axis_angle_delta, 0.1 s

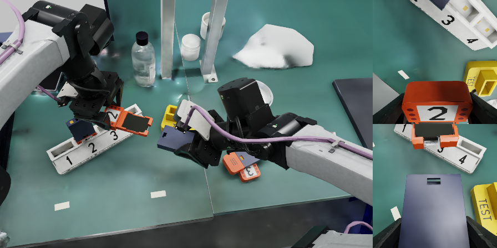R 277 -86 147, 32 65 -69, 89 -46 -2, 53. L 353 68 165, -11 -23 -97, 91 -41 0, 53. Camera -1 -1 707, 49 -15 -86, -16 -98 8

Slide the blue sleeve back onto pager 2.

right position: 0.7 1.0 2.0; rotation: 0.72 -0.69 0.10 4.1; gripper: 1.1
left rotation: -0.50 -0.69 -0.53 0.1; gripper: 1.2
